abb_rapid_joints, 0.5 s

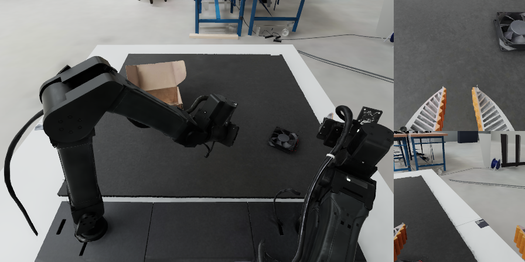R joints -32 6 7 -6 -7 -1, 212 -403 235, 88 -46 -9, -46 -89 0, 90. L joints -59 104 54 13 -15 -15, 288 -102 131, 62 -53 -58, -61 -79 6, 21. Camera -207 0 635, 70 2 -72, 1 -100 -1
T_ROB_R: MoveAbsJ [-31.8,6.4,6.9,-6.4,-7.5,-1.2], vmax, fine, tool0;
T_ROB_R: g_MoveTo 90.4;
T_ROB_L: MoveAbsJ [-58.6,104.1,54.5,13.0,-15.3,-15.1], vmax, fine, tool0;
T_ROB_L: g_MoveTo 21.2;

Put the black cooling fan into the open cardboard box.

T_ROB_R: MoveAbsJ [-31.8,6.5,6.9,-6.4,-7.5,-1.3], vmax, fine, tool0;
T_ROB_L: MoveAbsJ [-62.0,117.7,74.7,-1.5,-18.3,-20.4], vmax, fine, tool0;
T_ROB_L: g_MoveTo 19.9;
